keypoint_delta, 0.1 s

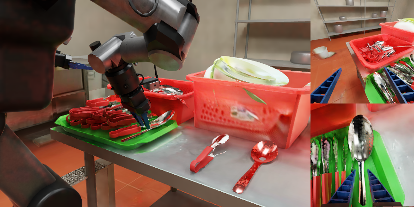R -37 311 882, 34 89 31, 61 5 -79, 29. L -290 149 1154, 85 25 46, 48 -1 -88, 101. Camera 352, 0 26 97, 100 0 0

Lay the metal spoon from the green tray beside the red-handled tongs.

R501505501502500497496499504
